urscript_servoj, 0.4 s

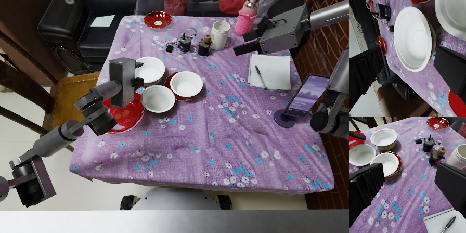R joints 150 -76 -56 -89 45 110 -41, 655 -229 221, 39 64 -66, 85 -53 -2, 72. L joints 50 96 -53 -103 22 81 41, 621 145 111, 79 -21 -58, -56 16 -82, 72. Base. Head 0 62. Camera 175 2 602, 47 0 -88, 0 -100 -1
servoj([2.6099, -1.3255, -0.9829, -1.5544, 0.7772, 1.9266, -0.7134]) # right
rq_move(0) # right
servoj([0.8674, 1.6700, -0.9171, -1.7983, 0.3865, 1.4212, 0.7225]) # left
rq_move(0) # left
set_base([0.000, 0.000, 0.0000])
set_head([0.0049, 1.0800])

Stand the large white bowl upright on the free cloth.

rq_move(1) # right
servoj([0.8839, 1.6658, -0.9167, -1.7847, 0.3974, 1.3811, 0.7092]) # left
rq_move(126) # left
set_base([0.000, 0.000, -0.0005])
